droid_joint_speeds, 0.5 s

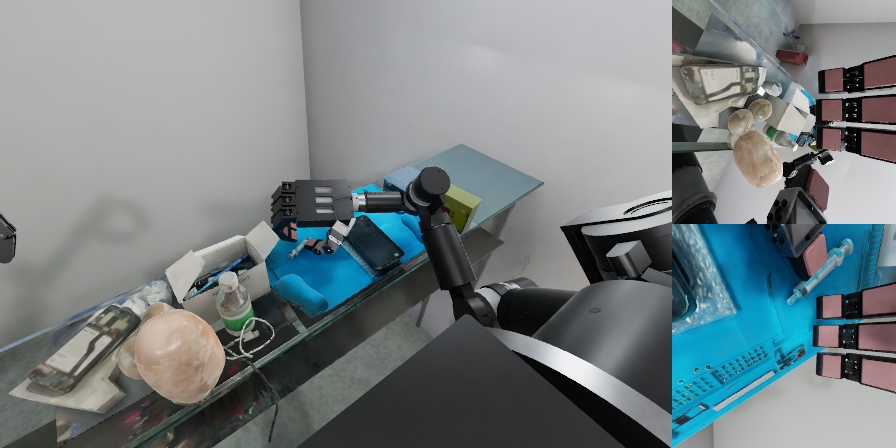R joints 130 -76 -78 -78 -88 -78 96, 630 -301 20, -20 79 -58, 97 26 2, 40, tips -24 93 159, -32 131 159, -38 153 136, -34 172 110. L joints 7 52 146 82 23 25 41, 588 173 282, -60 -78 19, -74 62 26, 40, tips -21 -99 156, -32 -139 155, -37 -159 131, -36 -177 103. Torso joints 166. Base. Head -36 41. Camera 96 -37 595, 61 -43 -66, -58 -82 0

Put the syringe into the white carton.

[-0.01, 0.00, 0.00, 0.03, 0.01, 0.00, -0.04, 0.67, 0.000, 0.000, 0.000, 0.009, -0.001, -0.002, 0.000, 0.000, 0.000, 0.000, 0.000, 0.000, 0.00, 0.00, 0.00, 0.00, 0.00, 0.00, 0.00, 0.68, 0.000, 0.000, 0.000, 0.000, 0.000, 0.000, 0.000, 0.000, 0.000, 0.000, 0.000, 0.000, 0.000, 0.000, 0.000, 0.000, 0.00, 0.00]
